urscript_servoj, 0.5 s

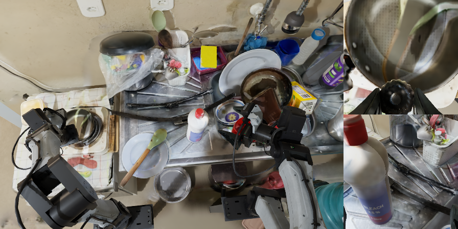R joints -17 55 34 -23 -60 -40, 263 -159 188, 59 72 -35, 77 -64 -2, 97. L joints 35 97 59 -32 7 20, 312 425 50, 35 9 -93, 24 -97 -1, 32. Camera 3 46 884, 40 -2 -92, -9 -100 -1
servoj([-0.2998, 0.9620, 0.5855, -0.4080, -1.0452, -0.6907]) # right
rq_move(3) # right
servoj([0.6142, 1.6974, 1.0350, -0.5549, 0.1287, 0.3503]) # left
rq_move(173) # left

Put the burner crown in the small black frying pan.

rq_move(1) # right
servoj([0.5697, 1.7446, 1.1542, -0.5922, 0.1259, 0.2795]) # left
rq_move(182) # left
